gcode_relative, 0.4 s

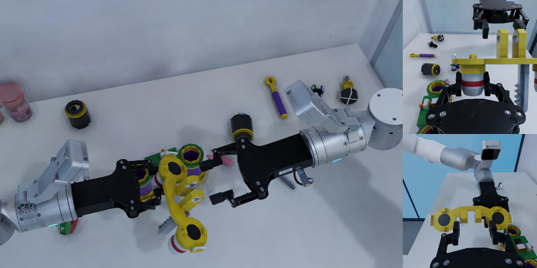R 457 -80 214, -6 98 -17, 100 7 0, 46. L 500 -5 164, 8 -99 -9, -100 -8 1, 30. Camera 205 -3 744, 53 -12 -84, -21 -98 0

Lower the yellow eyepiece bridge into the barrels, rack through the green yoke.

T1 G91 G1 X-2.5 Y17.4 Z-2.7 A0.0 B0.0 C0.2 S45.6
T2 G91 G1 X-0.1 Y-0.2 Z-0.3 A0.0 B0.0 C0.0 S0.0
